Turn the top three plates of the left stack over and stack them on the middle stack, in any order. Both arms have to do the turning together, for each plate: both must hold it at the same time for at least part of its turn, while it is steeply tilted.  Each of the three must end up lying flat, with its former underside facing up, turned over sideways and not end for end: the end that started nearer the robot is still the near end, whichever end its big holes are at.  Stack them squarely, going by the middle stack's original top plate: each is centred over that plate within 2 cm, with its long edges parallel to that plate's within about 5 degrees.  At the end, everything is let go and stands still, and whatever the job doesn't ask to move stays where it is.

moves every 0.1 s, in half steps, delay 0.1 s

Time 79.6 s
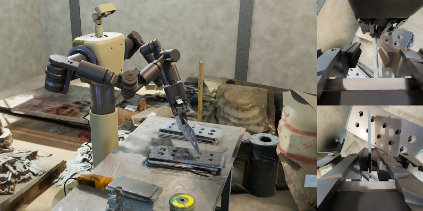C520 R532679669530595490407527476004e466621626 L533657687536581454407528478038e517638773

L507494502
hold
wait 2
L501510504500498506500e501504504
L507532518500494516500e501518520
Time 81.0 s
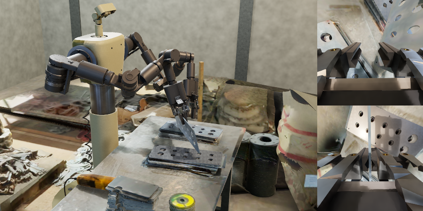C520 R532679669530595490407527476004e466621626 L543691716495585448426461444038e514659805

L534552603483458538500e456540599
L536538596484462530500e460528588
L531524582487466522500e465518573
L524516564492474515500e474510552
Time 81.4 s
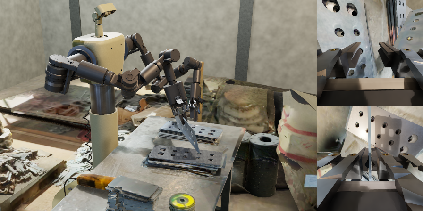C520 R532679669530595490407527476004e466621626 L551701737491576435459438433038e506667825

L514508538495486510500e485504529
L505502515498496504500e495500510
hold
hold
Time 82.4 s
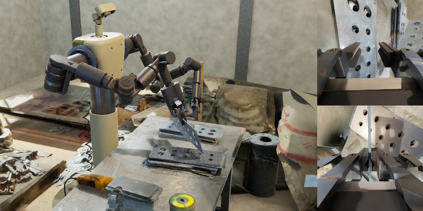C520 R531679666536593495411533467004e463625616 L553702744492573432469433432038e503668831

R494506478507478486497
R494506481505484490497
R497508479503486492497
R497508479508478488497
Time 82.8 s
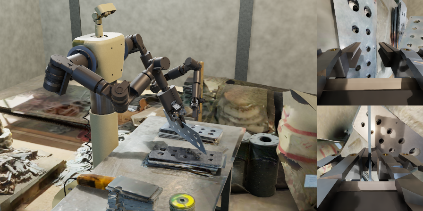C520 R530680663544590504420541457004e458630604 L553702744492573432469433432038e503668831

R497508481506484492497
R499508480506486492497
R499506480508480488497
R499508480506486492497
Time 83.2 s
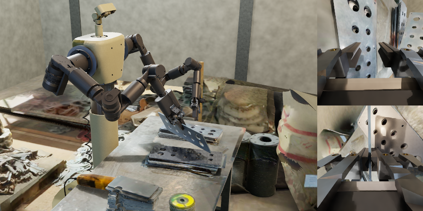C520 R530681659549586516431550448004e450634593 L553702744492573432469433432038e503668831

R501508480508486493497
R500508479509482492497
R500508482508488493497
R503508482508486493497
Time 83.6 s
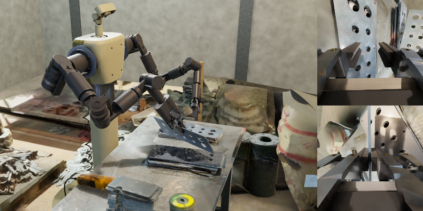C520 R530683654552582526440556442004e441638583 L553702744492573432469433432038e503668831

R504508480511480491497
R501506483509488495497
R501508483509488495497
R504508483512482492497
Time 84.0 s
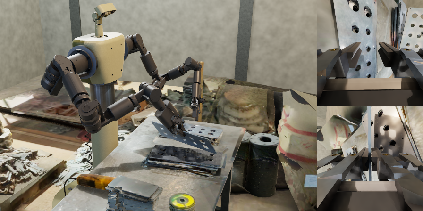C520 R531685650552576539454563438004e432641577 L553702744492573432469433432038e503668831

R504508486510490496497
R504508486509488498497
R505508485512482495497
R505506488510488496497
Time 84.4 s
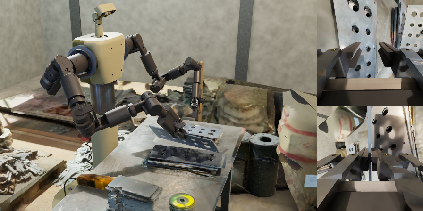C520 R532688646549571550464569437004e427643575 L553702744492573432469433432038e503668831

R505508488510488496497
R507508486515482495497
R506506489511488498497 Le495504491
R508506491511490498497 Le495504491
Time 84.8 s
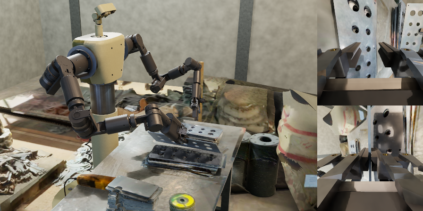C520 R533690642546567558472573438004e426645576 L553702744493573432469433432038e503668831

R509508489513482497497
R508504493511488498497
R508502493511488498497
R511506488514482498497
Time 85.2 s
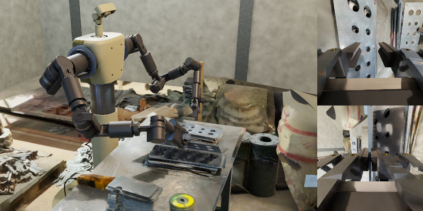C520 R535692640541561567481578440004e429646579 L553702744493573432470433432038e502668830

R509504495511488501497
R505504503506498500497 L496506493
R503512503 L493512485
R498518501 L491512484
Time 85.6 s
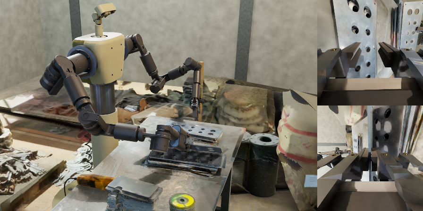C520 R536696638537558573484581443004e435646583 L553703742493573432469433432038e502669829

R498520501 L491512484
R499516498502498499514 L491512484
R499512496502498499506 L491512484
R497512497500500500512 L491512484
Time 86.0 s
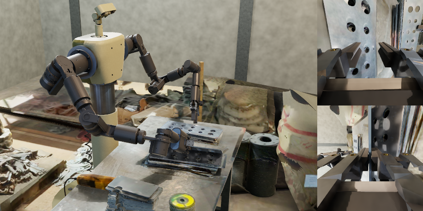C520 R536698638537557574485582444008e435647584 L551706739493573432469434432038e501670827

R497510497500500500506 L493512482
R498514494500498500509 L493512482
R496522493500498500506 L491512484500498500500
R498524494502500499508 L491512484
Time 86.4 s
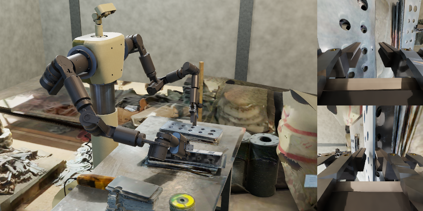C520 R536702636537557573485581444020e435647585 L550708736493573432469434432038e499672825

R498524494502500499506 L491512484
R494518487500500500505 L495512491
R493510480 L499514498
R494508478 L500512500
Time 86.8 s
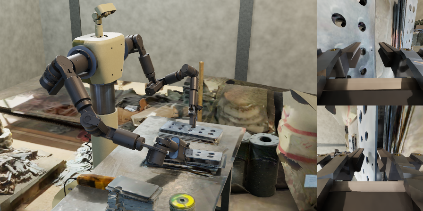C520 R535706634537557573485582444027e436648586 L548711733493573432470433432038e497673824

R494506478 L500510503
R493506477 L501508504
R493508480 L503508503
R493506480 L504506507
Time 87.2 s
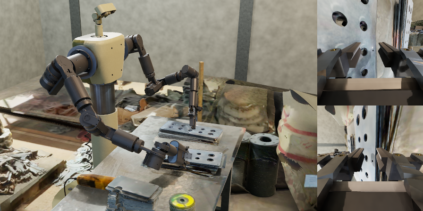C520 R534708629537557573486582444027e436647585 L548712733493572431470433432038e497673824

R492510475 L506506516
R493508477 L506506516
R484504490 L509506519
R474502501 L510506523
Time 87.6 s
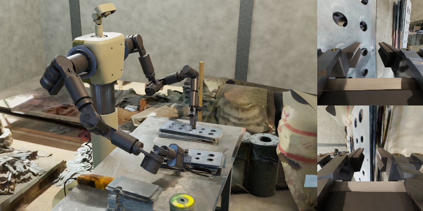C520 R533708624538556574486582444027e436646585 L549712734493571430470432433038e497673826

R480502501 L507506520
R482502510 L507506520
R480500517 L507506523e497500503
R484502512 L506506519e497502500
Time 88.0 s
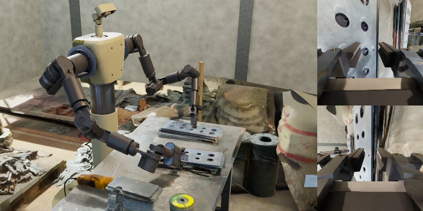C520 R529708625538556574486582444027e431649582 L551712737493571430470432434037e497673827

R495502515 L505504515
R501500526 L504506517
R502500527 L506506519
R503502521e503512513 L504506517
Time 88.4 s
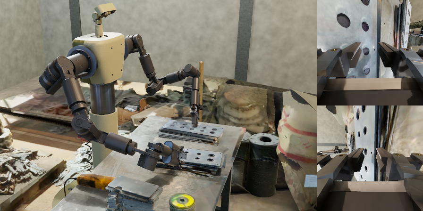C520 R529708629538556573486582445027e428651582 L552712740493571430470432434037e497672828

R503502519e503510513 L506506522
R503500521 L508506525
R499492511500498500505 L507490520
R496484498500498500505 L506476516
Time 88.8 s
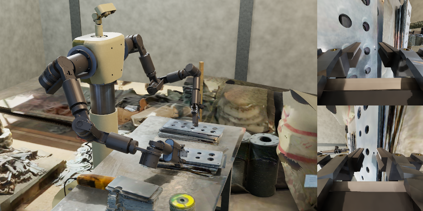C520 R530707633538556573486582445028e428652583 L554712744493572430469432433037e497672830

R495468491 L510466539490490495500
R495458488 L516456561478480490500
R495454485 L513460573478478490500
R495454485 L515458572477478488500
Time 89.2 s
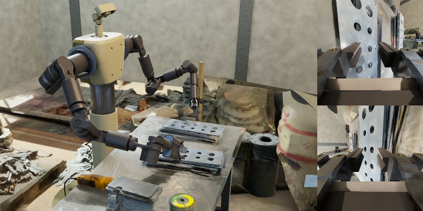C520 R528700631537556574486582444031e427650580 L557703757506564423473427437037e489674838

R495454485 L515456569477476488500
R494454487 L513456570478476490500
R496474493 L506478540488488495500
R499494498 L501498510
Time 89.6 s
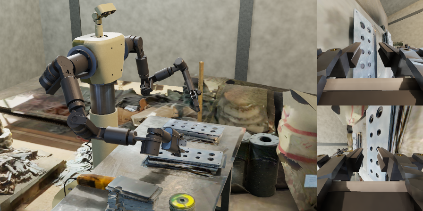C520 R528691629538556574486582444031e427647577 L559695770522551417476420445037e477677843

hold
Le498504491
Le496504490
hold
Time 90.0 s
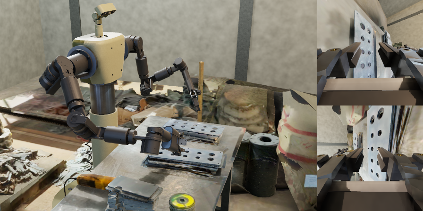C520 R528691629537556574486582444031e427647577 L559695769521551417476420445037e476677842

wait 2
R500502506497506505500 L496510498
R501502513492512509500 L495518497502498499500
R499502514491514508500 L493522498
R498502513491514508500 L493522498
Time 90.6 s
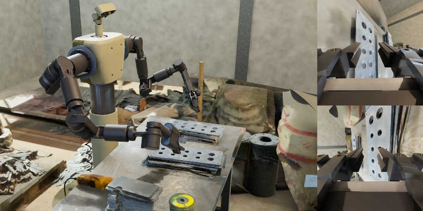C520 R528690631539560570479580443031e425646576 L559698769522551417476420444037e474678841

R498502513489512509500 L493522498
R499500514488512508500 L492522497498498501500
R501500513490512506500 L493522495e484510479
R502500514491512508500 L495522497e486510478
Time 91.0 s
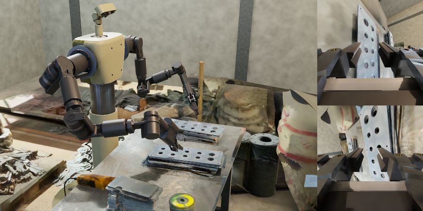C520 R527691634541568561467573441031e423646574 L557702769523551417476420445037e471679840

R501502513489514509500 L493520498
R499500514489512509500 L493520498500498500500
R499500514491512508500 L493522498
R502500514491512508500 L492522497
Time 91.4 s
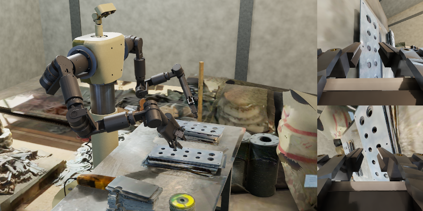C520 R527691637542575551455566440031e426643574 L556707768523551417477420444037e468681837

R500500516489512509500 L492522497
R499500514489512509500 L493522498500498500500
R499500514490512506500 L493522498e484506479
R500500516491514508500 L493522495e486506478
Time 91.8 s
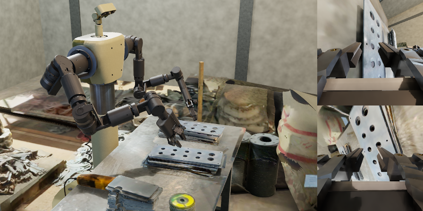C520 R527692640541581542444558441031e431641576 L555711768524551417477420444037e465682835

R502500514489512509500 L494516490
R502498514489512509500 L493512485
R500498516489512509500 L493510482
R499500514491512508500 L491510481
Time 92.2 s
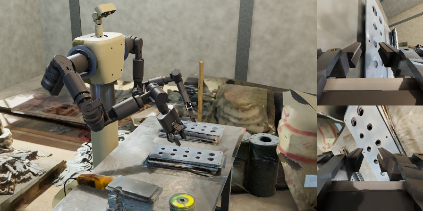C520 R527692643538587531434549443031e437639580 L553715765524551417478420444037e463683832

R499500514491512508500 L491510481
R500500516489512509500 L493510482
R502498517489514509500 L493510482
R500498516491514508500 L493510482e489504472
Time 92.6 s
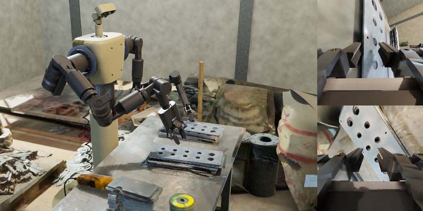C520 R527692647534592520424539448031e446636588 L552717761524551417478420444037e461683829

R499498514491512508500 L496508493500498500478e493504477
R499500514491512511500 L501504502500498500478
R500490518491512511500e535488549 L503486503494500502470
R500478521491512508500e536484551 L503468503488500505475
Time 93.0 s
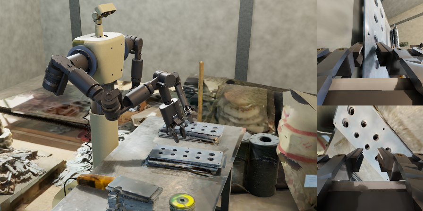C520 R526692650529595511417531453031e452633595 L551718760525550417478419445024e460684826

R500474521491514508500 L500460500484500506478
R500472521489512509500 L498456494484500506482
R498468525489512509500 L496452490485500505486
R498466528492514509500 L495446488484500506489
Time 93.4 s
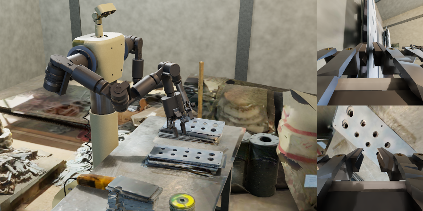C520 R526686654523597501411522460031e460627607 L550709759522542412482413454010e463683827

R499456535492512509500 L508440469498508494492
R498448544491512508500 L522436449512518484495e564494476
R498444547491512508500 L528432444514520480500e579488472
R500444545489512509500 L530428443514518480500
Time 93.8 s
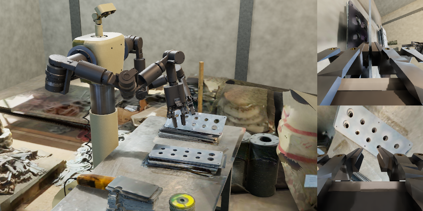C520 R525677661515599493406512468031e466617621 L553698753517544412474416453004e472682825

R498444544489514509500 L530430443514516480496
R497444545491514508500 L528428444514518480496
R499466527495506504500 L517456467508510488496
R499490508 L508484491
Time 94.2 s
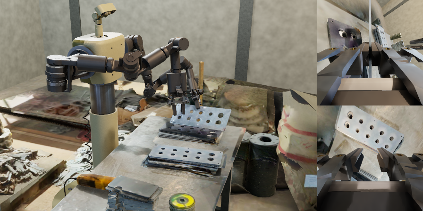C520 R525665671509598485403505477031e468603639 L558684741512551415455426449004e487678822

hold
L500494497
L500494497
L500494497
L500496497
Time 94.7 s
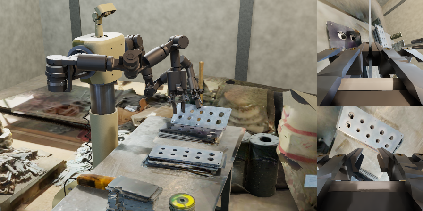C520 R525665670508598485403504477031e468602640 L558685741512552415456427449004e489677821

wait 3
L498500494500502500496e504498499
L490500477503506500496e512496490
L479500452507512499496e520492477
L469500431509518498496e528488468
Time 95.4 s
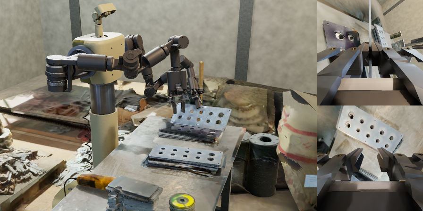C520 R525665670508598485403504477031e468602640 L557685737510553416454427449004e490677819

L462498416510524494496e534484460
L453496406513528491496e539478453
L446494401518530487496e541474446
L442492402520530483496e541468441
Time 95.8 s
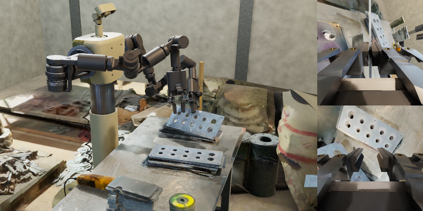C520 R525665670508598485403504477031e468602640 L547684719497561421441435452004e498672810

L442488405520530477496e540464436
L441486411522530473496e539458435
L446486420522528468496e537452433
L453484430522528465496e532450436
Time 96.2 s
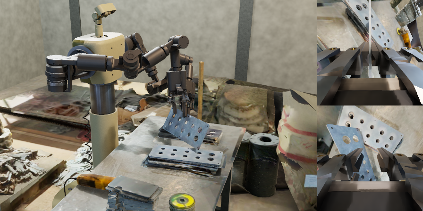C520 R525665670508598485403504477031e468602640 L534682699492574433421454459004e506664797

L459482438521524463496e529448438
L468480445517520462496e521450445
L475480456515518463496e515454450
L483480465511514467496e512458455
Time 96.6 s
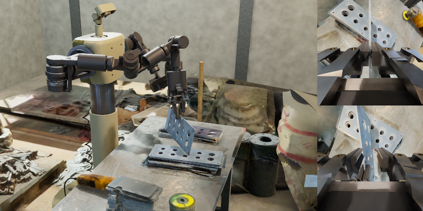C520 R525665670508598485403504477031e468602640 L525679686502584446406483471004e512654784

L489480472508512472496e507466465
L496484480507508478496e505472472
L498490489504504486496e503484485
L503496497e500496494
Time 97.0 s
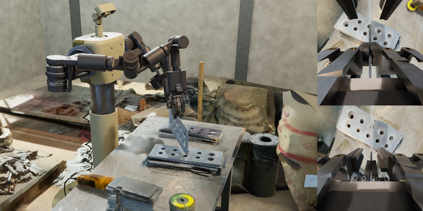C520 R525665670508598485403504477031e468602640 L522675680514586450402503478004e513647777

L506500500
L504500499
L503498500
L504498502
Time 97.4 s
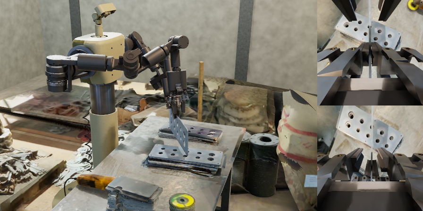C520 R525665670508598485403504477031e468602640 L522675680514586450402504478004e513647777

hold
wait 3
R500508497
R500516494
R500518494
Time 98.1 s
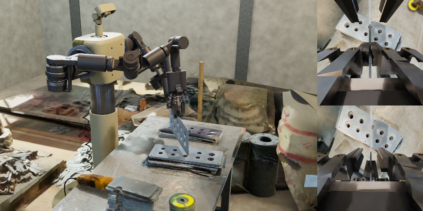C520 R525666670508598484403504476031e468603639 L522675680515585450403504478004e513647777

R499518496
R499518496
R499518496
R500522497500502500495
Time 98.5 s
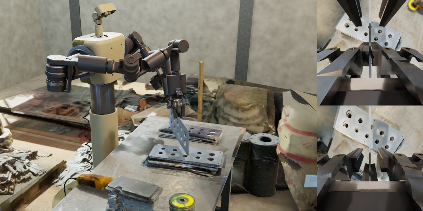C520 R525671669508598484403504477031e468606638 L522675680515585450403504478004e514647777

R502526499500502500495 Le508492503
R500516500 Le510492505
R500514500500500500495
R501520502500500500495
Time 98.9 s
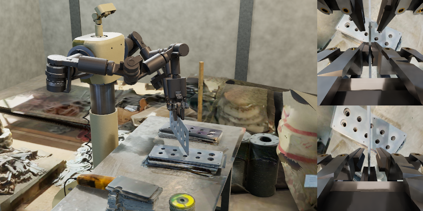C520 R525674669508598484403504477025e468608637 L522675680515585450403504478004e514646777

R500516500
R500514500500500500494
R500518500500500500494
R500518500
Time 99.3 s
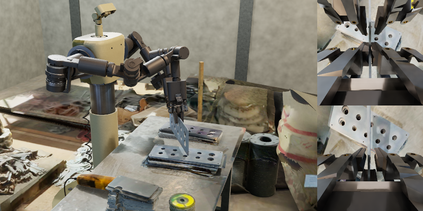C520 R525678669508598484403504477016e468610637 L522675680515585450403504478004e514646777

R500510500
R500504500500500500487
R500500500500500500487
R501500502500500500495e500490497
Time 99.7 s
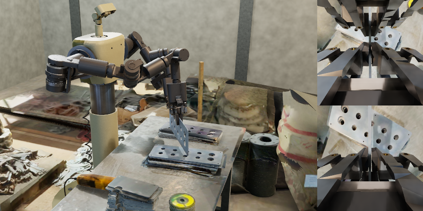C520 R525680669508598484403505478005e468611637 L522675680515585450402504478004e515646777

hold
hold
hold
R510494502503498492497 L508496501502500490496
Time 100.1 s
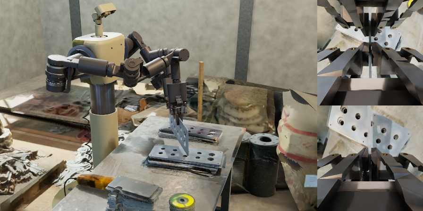C520 R525680669508598484402505479004e468611636 L522675680515585450402504478004e515646777

R518490503504498483497 L517490504506500482496
R520490504504500480497 L520488504506500479496
R520490504506500479497 L520490504506500479496
R513494502502498487497 L512494505502500487496
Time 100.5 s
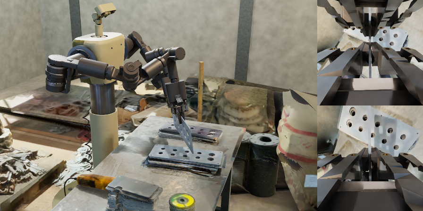C520 R529678669520597487404517479004e468614630 L525673681525584453404517479004e515644776

R504498502500498494497 L505496503500500494496e489510494
R504498502 L504498502502500496496e486510491
R504498502502498496497 L504500502502500496496
R503498500 L505498503502500496496
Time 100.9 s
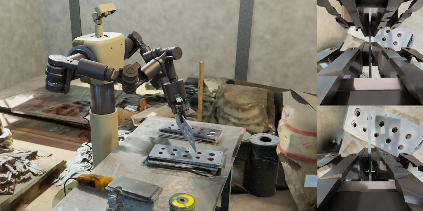C520 R531677670526596489405523479004e467616627 L527672681530583453405522479004e514644774

R503498500500500497497 L504498502502500496496
R503498503500500494497 L506500500500500494496
R504498502 L507498502500500494496e488510492
R504498502500498497497 L505498503502500496496e486510491
